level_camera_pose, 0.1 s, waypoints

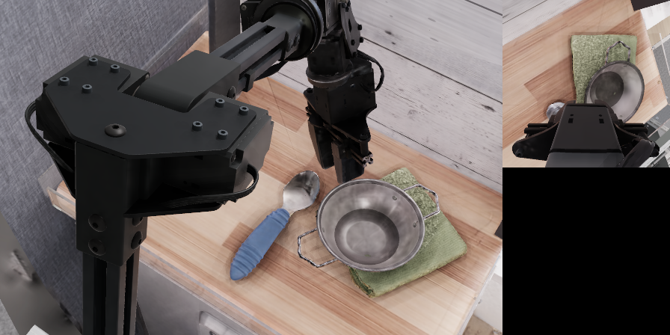R 81 534 361, 18 93 -33, 42 -37 -83, 24. Camera 599, 0 83 55, 100 0 0
R520633340518593467542463417024

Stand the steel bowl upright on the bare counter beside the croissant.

R520633340517593467541462417023
